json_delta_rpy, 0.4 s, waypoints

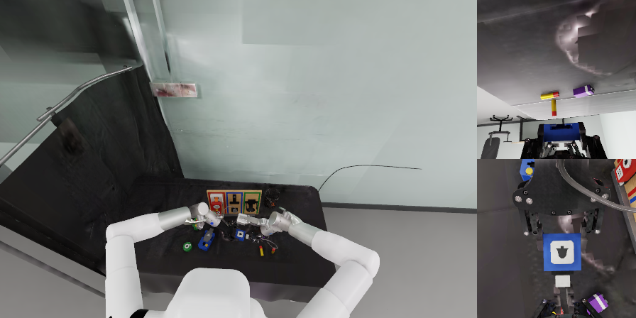R 421 -101 106, 8 45 -89, 99 -13 2, 9. L 429 -27 115, -6 -68 -73, 99 -12 3, 46. Camera -41 -64 1186, 67 5 -74, 8 -100 1

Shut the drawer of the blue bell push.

{"right": {"position": {"x": 0.7, "y": 9.0, "z": 1.8}, "rotation": {"roll": 0.2, "pitch": 0.0, "yaw": 0.1}, "grip": 0.10}, "left": {"position": {"x": 0.2, "y": 0.2, "z": -0.1}, "rotation": {"roll": 0.0, "pitch": 0.0, "yaw": -0.1}, "grip": 0.46}}
